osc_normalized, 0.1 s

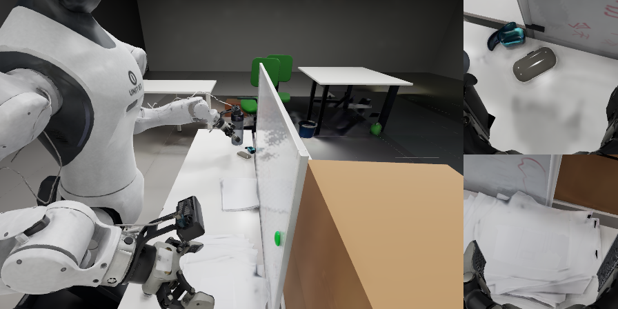R 363 -348 252, 80 21 -56, 27 -96 3, 120. L 394 489 150, 72 21 -67, 28 -96 -1, 120. Camera 418 -589 646, -4 87 -49, 100 5 0

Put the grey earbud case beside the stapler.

[0.000, 0.000, 0.000, 0.000, 0.000, 0.000, -1.00, 0.026, 0.023, -0.055, -0.009, 0.010, 0.103, -1.00]
